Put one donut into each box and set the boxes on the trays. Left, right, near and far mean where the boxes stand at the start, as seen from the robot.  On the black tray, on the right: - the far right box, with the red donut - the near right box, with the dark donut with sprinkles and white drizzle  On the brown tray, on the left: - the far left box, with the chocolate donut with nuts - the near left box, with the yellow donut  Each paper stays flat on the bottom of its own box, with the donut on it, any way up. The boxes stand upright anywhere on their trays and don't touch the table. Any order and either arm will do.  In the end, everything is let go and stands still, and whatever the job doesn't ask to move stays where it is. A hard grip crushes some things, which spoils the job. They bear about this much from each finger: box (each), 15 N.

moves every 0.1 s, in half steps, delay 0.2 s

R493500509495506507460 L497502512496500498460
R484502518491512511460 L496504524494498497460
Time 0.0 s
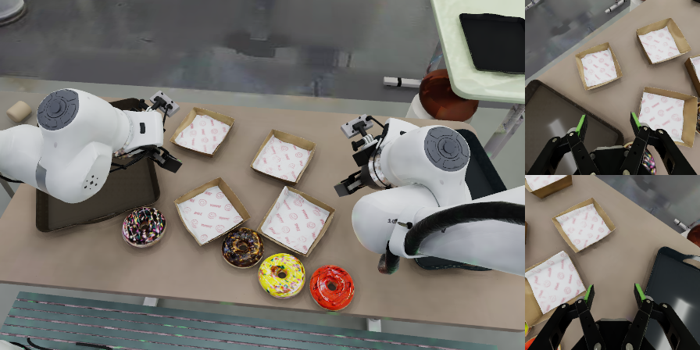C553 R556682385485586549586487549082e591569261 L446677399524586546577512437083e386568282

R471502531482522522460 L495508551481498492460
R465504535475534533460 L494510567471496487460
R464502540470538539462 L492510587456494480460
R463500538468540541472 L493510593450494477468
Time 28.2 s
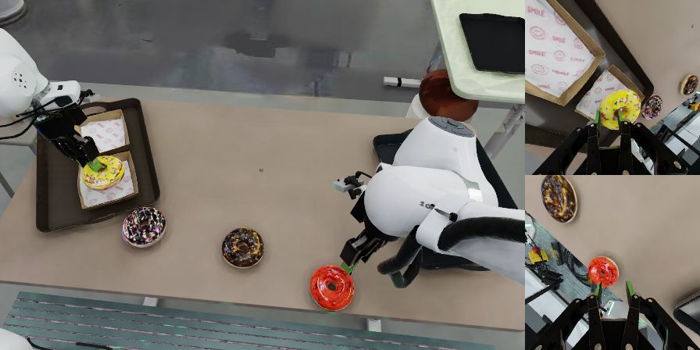C553 R549686333474595481578532554053e599571243 L399686396529595486585467459033e384570298

hold
hold
hold
hold
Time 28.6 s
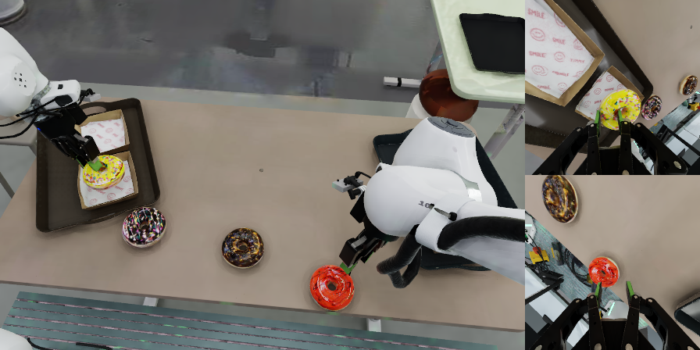C553 R548686333474595481578532554053e599571244 L400686396529595486585467459033e384570298

hold
R494518497 L500516504500498500490
R487534493 L503532508500494500490
R485550491 L503546506
R485548491 L502546504
R489536493 L500532502
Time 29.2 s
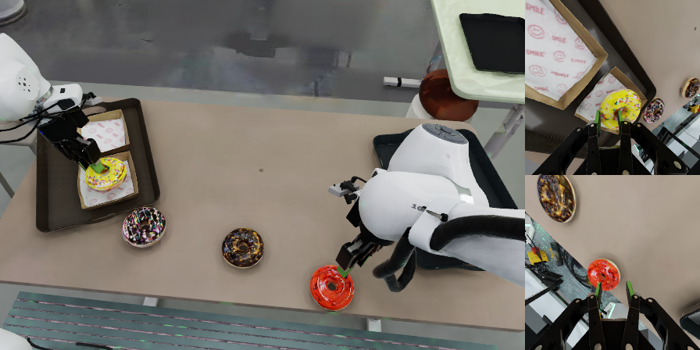C553 R546692332473594481578533553053e598570247 L400691397530594486586467461033e385570300

R491524495 L500522502
R498510498502500500460 L500508502500500500514
R500504498500498500460 L500502502500500500510
R500502498500500500460 L498490502500500500510
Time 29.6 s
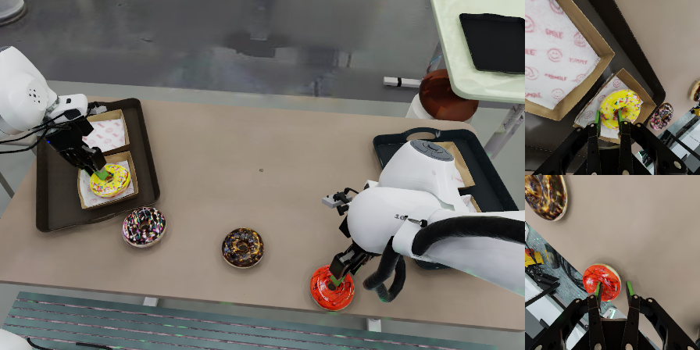C553 R545698331473595481578533554051e596570251 L400696397530594486586467461033e386571303

R500502498500500500460 L498480502500500500505
R500484500500500500469 L498456500
R500468500500500500470 L498440498
R507436505500500500470 L519446486
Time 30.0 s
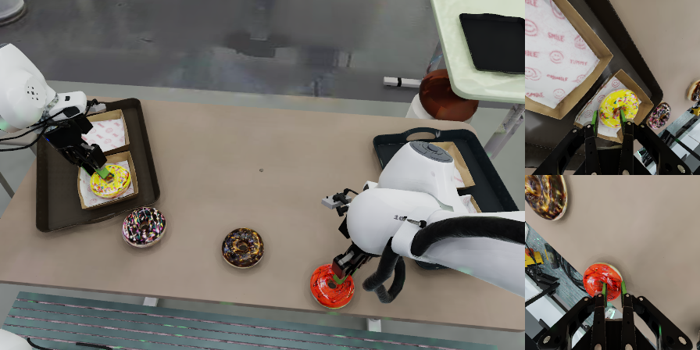C553 R544698331473594481578533554031e597570250 L400693397530594487586467461043e385571302

R517420510 L538466476
R542438536500496498490 L569490461500500502510
R564470558500494498490 L582498456500500502510
R582498582498492498490 L592502451500500502509
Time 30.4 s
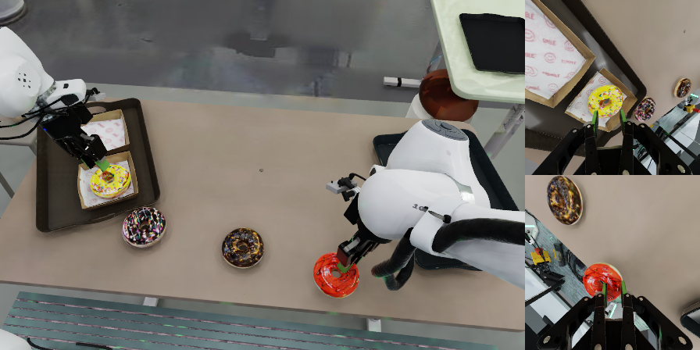C553 R546685334473594482577533555031e598571246 L406684394530594486586466461044e385569295

R587500592498490500490 L590500453
R589496594498490500490 L588500453
R589496592498490498490 L590498451
R587496592498488498490 L590500453
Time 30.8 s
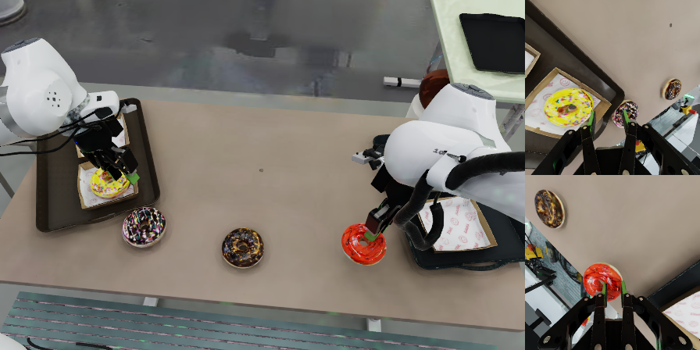C553 R563684351474595480574533559031e596569258 L426683384530594486586467461053e385568287

R587496592498488500490 L592500453
R589498592498490500490 L590500453
R591496592500488500490 L592498453
R587496594498488498490 L590498453
